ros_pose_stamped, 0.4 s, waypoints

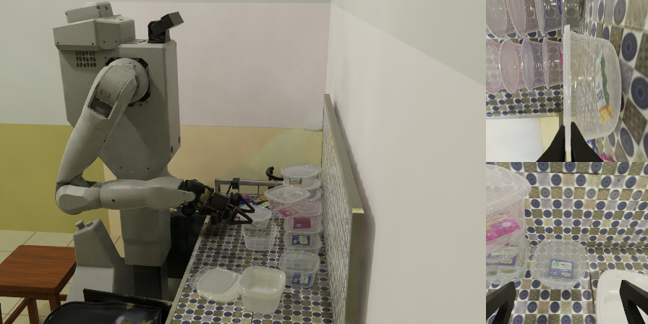R 454 -252 254, 93 0 -37, 1 -100 2, 89. L 352 174 59, 100 6 -7, -7 1 -100, 5. Camera 599 -1747 996, -11 93 -34, 99 11 0
right_pose: {position: {x: 0.4539, y: -0.2524, z: 0.2540}, orientation: {x: 0.826, y: 0.008, z: 0.563, w: 0.005}}
right_gripper: {position: 0.0891}
left_pose: {position: {x: 0.3522, y: 0.1740, z: 0.0587}, orientation: {x: -0.530, y: 0.505, z: -0.462, w: 0.500}}
left_gripper: {position: 0.0048}

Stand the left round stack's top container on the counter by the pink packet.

right_pose: {position: {x: 0.4541, y: -0.2534, z: 0.2562}, orientation: {x: 0.826, y: 0.008, z: 0.564, w: 0.005}}
left_pose: {position: {x: 0.3522, y: 0.1714, z: 0.0566}, orientation: {x: -0.533, y: 0.504, z: -0.464, w: 0.496}}
left_gripper: {position: 0.0462}
